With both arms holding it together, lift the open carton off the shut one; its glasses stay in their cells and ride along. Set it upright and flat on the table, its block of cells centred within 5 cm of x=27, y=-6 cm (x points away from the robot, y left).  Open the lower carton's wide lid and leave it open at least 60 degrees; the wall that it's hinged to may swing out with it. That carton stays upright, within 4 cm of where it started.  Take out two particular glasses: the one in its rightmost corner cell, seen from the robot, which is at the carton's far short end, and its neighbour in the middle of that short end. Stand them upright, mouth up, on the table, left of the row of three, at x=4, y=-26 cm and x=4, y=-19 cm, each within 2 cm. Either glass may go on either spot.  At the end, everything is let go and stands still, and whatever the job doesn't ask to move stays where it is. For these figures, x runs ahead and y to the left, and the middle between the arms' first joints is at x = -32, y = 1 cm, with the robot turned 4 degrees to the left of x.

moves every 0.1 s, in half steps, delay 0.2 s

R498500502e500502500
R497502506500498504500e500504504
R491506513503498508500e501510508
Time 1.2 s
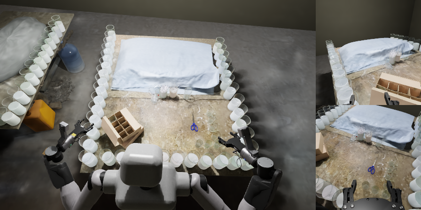C558 R600727336471558576593499535071e599739226 L392758371542527587590501456071e401770246

R486506519505498514500e501518510
R478508524506496518500e502522516
R475510529506494520500e504526520
R469510535506492524500e506528526
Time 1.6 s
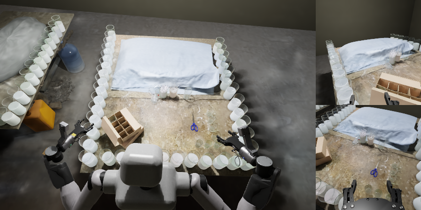C558 R597729339466554577593505537071e599741228 L392758371542527587590501456071e401770246

R464510542506492526500e507530531
R458510544507490527500e507532535
R450510547505488532500e508534539
R445508551503488532500e508534543
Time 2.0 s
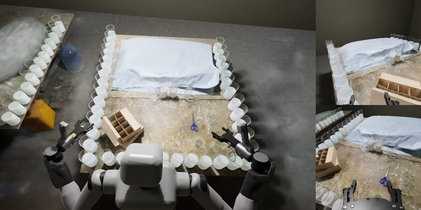C558 R591731346454545577589519542071e600746233 L392758371542527587590501456071e401770246

R437508552501488532500e507534548
R429508551499486532500e507534552
R425508551497484532500e505532554
R418506550495482533500e507528558
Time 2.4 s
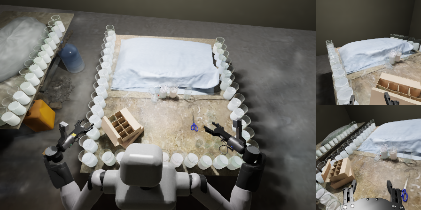C558 R579733356439531573579537549071e602752241 L392758371542527587590501456071e401770246

R412506547493482531500e506524560
R406508543491482527500e506520560
R401510538488480525500e506516564
R399512532484478522500e506512566
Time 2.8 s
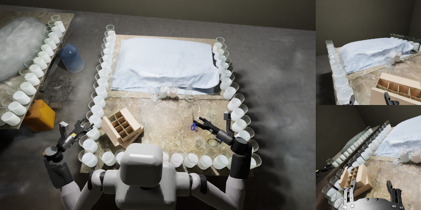C558 R563735366426519564562556555071e603758252 L392758371542527587590501456071e401770246

R398514526482478518500e506508566
R399518518481478514500e506504564
R400522509479478510500e506498562
R404526503476478506500e506494560
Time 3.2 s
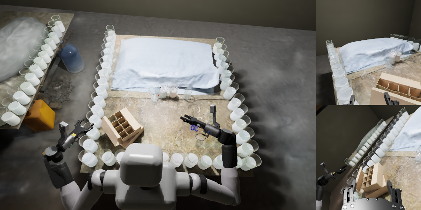C558 R542739371415514550544571554071e604760265 L392758371542527587590501456071e401770246

R407532497476478502500e506492558
R413536490476480498500e505488556
R422538485478480496500e505486552
R432540480477482494500e505484548
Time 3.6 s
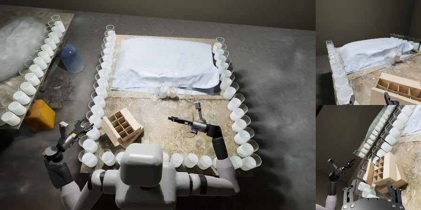C558 R523745371408518534533582546071e605759276 L392758371542527587590501456071e401770246

R440544480477484490500e504482544
R448544477479484488500e506480540
R458542476481486488500e505480536
R467542475483488488500e505480530
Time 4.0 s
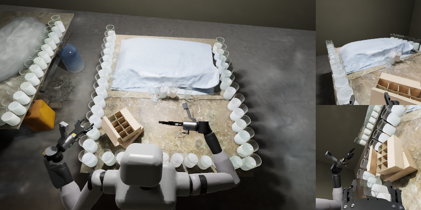C558 R510754367405527519532588535071e606756285 L392758371542527587590501456071e401770246

R474540476485490489500e504482526
R482534482487492489500e502484522
R486530483489494491500e502486518
R491524487491494493500e502488516
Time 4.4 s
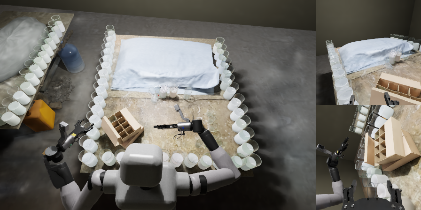C558 R503763362407536507536589527071e607753290 L392758371542527587590501456071e401770246

R495518490493496493500e501490512
R499510494496498496500e501494508
Re500498502
hold
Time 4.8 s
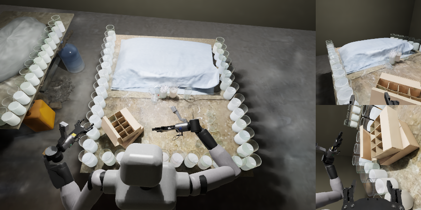C558 R501767359409540502540589523071e607751293 L392758371542527587590501456071e401770246

hold
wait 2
R492502503502500498500e497502508
R469506509504498496500e484508526
R437508516505496491500e469516551
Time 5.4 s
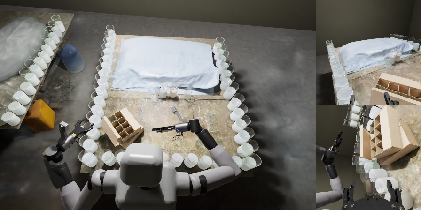C558 R501767359409541501540589523071e606751294 L392758371542527587590501456071e401770246

R405510519509494485500e451516577
R379508514514492481500e435508597
R364508503520488474500e420494612
R361512491525484463500e407474621
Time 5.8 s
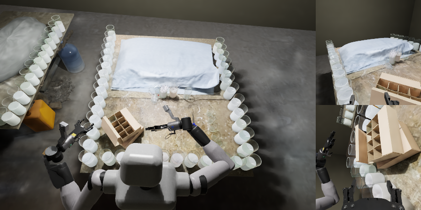C558 R488771362413549502548584527071e599752305 L392758371542527587590501456071e401770246

R368516480530482455500e395450624
R387518475535482450500e388428615
R416522478541486446500e387412599
R445522489547490445500e391402581
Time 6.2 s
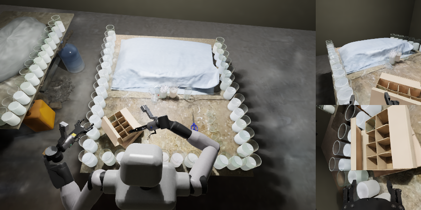C558 R463777361430571505565562544071e582747326 L392758371542527587590501456071e401770246

R472518499547492447500e399402558
R493512509544494454500e415412538
R503504514535498465500e436430522
R505498512522498480500e461456512
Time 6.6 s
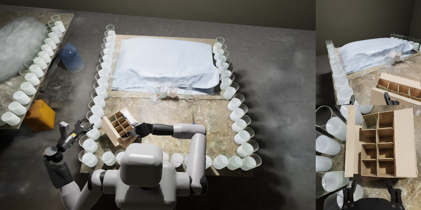C558 R454782360460588526578518560071e562731341 L392758371542527587590501456071e401770246

R501496506509498493500e484480504
hold
hold
hold
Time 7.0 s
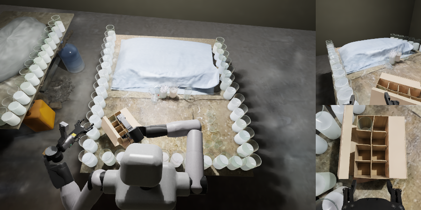C558 R455783361470588537579501562071e555723343 L392758371542527587590501456071e401770246

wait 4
L504502504e498502504
L515506515498506498500e495504515
L535512531498512496500e489508531
L553516545495516494500e482510546
L568522556493520495500e480510560
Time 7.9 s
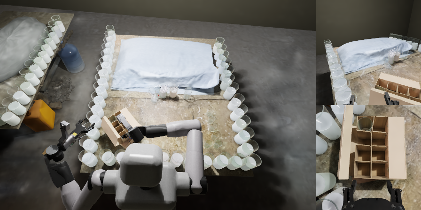C558 R455782361470588537579501562071e555722343 L395759373544527585589500454071e400770248

L580522563492524497500e475506573
L593526566490528499500e472502581
L598528563488530503500e470496587
L596532559485530509500e471488591
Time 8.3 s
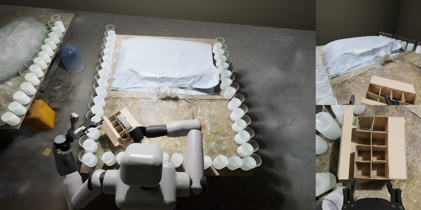C558 R455782361470588537579501562071e555722343 L409764384557531576581495442071e396771260

L590534554483528514500e469478593
L575538549484526518500e469470591
L558544541482524524500e470462587
L537548535481518528500e471454579
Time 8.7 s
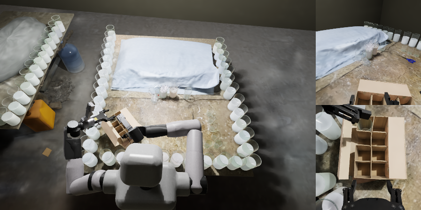C558 R455782361470588537579501562071e555722343 L427771395568543560568492427071e390769277

L515546531481514532500e473450571
L492546525483510532500e474448561
L474540523485504532500e477448550
L460536518485500530500e480452540
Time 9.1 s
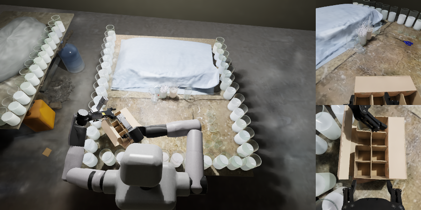C558 R455782361470588537579501562071e555722343 L433782401564563544560495420071e384760292

L455528514487500527500e483456532
L455522510490498521500e486462523
L463514508494498517500e489472515
L474508504495498511500e493484509
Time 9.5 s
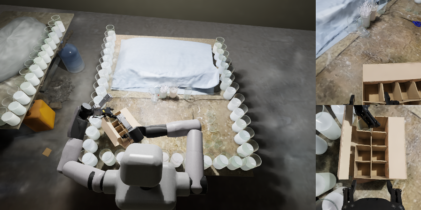C558 R455782361470588537579501562071e555722343 L426789404550578537560498420071e381752300

L488502501e498492504
L494502501
hold
hold
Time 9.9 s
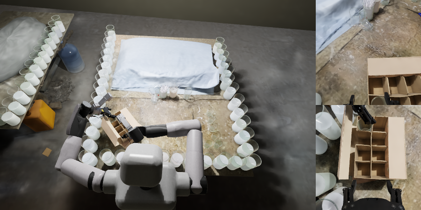C558 R455782361470588537579501562071e555722343 L422790405545582535561500421071e380748302

hold
hold
R496512504500500500462 L502502502500500500461
R493522509500500500462 L504506502500500500461
R493530509498500498473 L506508503500500500473
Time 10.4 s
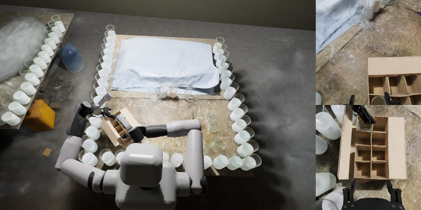C558 R455782362470588538579500562065e554722343 L422790405545582535561500421065e380748302

R493530507498500498492e488492501 L504508504500500500492
R491530507e488492501 L506508503e494488501
R493526513 L507508505e492486501
R491528513 L500508504
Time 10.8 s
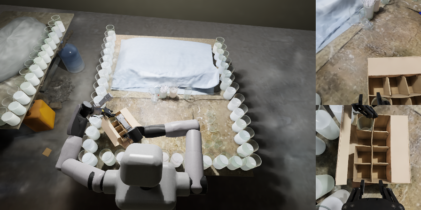C558 R453788363470588537579500562033e553723344 L423792405545582535561500421033e380749302

R493526507 L500506504
R493526507 L507512507
R493528509 L513522511
R493530509 L517526510
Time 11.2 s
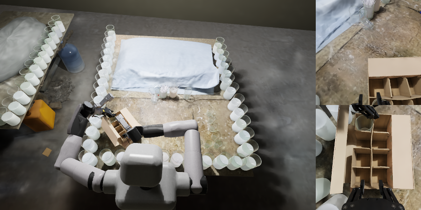C558 R451792366471588538579500562033e550724344 L423793406545582535561500421033e379747303

R493528507 L515522509
R493524507 L513518509e503500506
R494522505 L511518509e503498506
R498516502 L505512506
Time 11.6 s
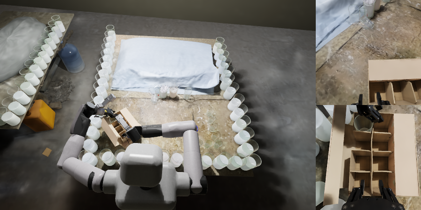C558 R450797368471588538579500562033e549726343 L426798408545582535561500421033e381749304

R498516502500500500492 L507510505500498500492
R496516504500500500492 L511510507502500500492
R496516500498500500495 L508510503500500500495
R496512502498500500490 L506512503500500500490
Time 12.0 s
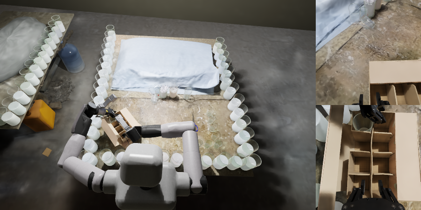C558 R449799369471588538579499562028e548727343 L427800409545582535561500421028e382749305

R496512502498500500491 L506512503500500500491
R498510502500500500494e500518496 L506508503500500500494
R500506498500500500483e502516496 L502504502500500500483
R500504496498500500484 L502502500500500500484
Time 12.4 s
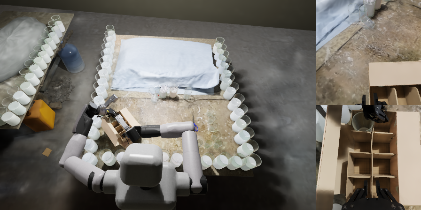C558 R448801370470588538579500562018e547728343 L428802410545582535561500421017e383750306

R502502498498500500493 L502502500500500500492
L500500502
hold
hold
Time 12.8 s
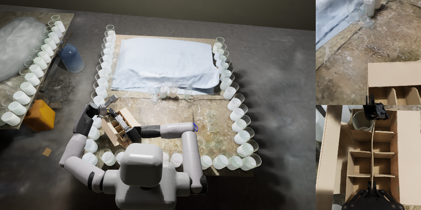C558 R448802370470588538579500562001e547730343 L429802409545582535561500421001e383750306

R502490500 L500488502
R502478500 L500476502
R500468500 L500466502
R498470500 L498466502
R498482502 L496478504
R498492502 L496488504
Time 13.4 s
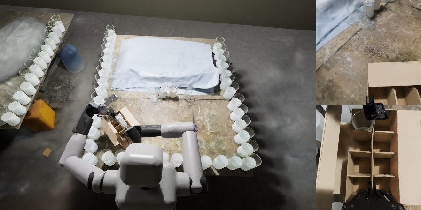C558 R448798369471588537579500562001e548729343 L429799409545583534561499421001e383749307

R498496500 L498492502
L498494502
L498494502
L498494502
L498496500
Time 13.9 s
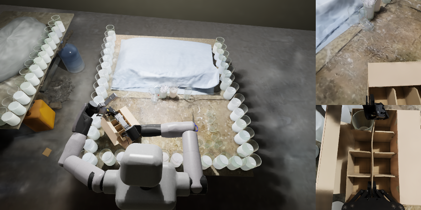C558 R448797370470588537579500562001e548728343 L429797409545582535561500421001e382749307

hold
hold
hold
hold
